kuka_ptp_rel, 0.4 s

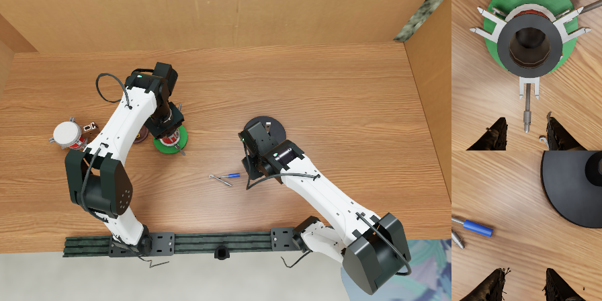R joints 34 76 51 -51 3 7, 225 -112 121, 25 10 -96, 43 -90 2, 26. L joints -15 108 91 -75 0 -52, 332 156 138, -4 1 -100, 60 -80 -3, 31. Camera 4 -19 907, 32 0 -95, -3 -100 -1

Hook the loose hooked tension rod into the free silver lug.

R: PTP_REL {A1 11.76, A2 17.29, A3 9.87, A4 5.54, A5 -2.41, A6 -10.74}
R: GRIP(26.4)
L: PTP_REL {A1 0.06, A2 -0.06, A3 -0.07, A4 -0.01, A5 0.00, A6 0.06}
L: GRIP(31.8)
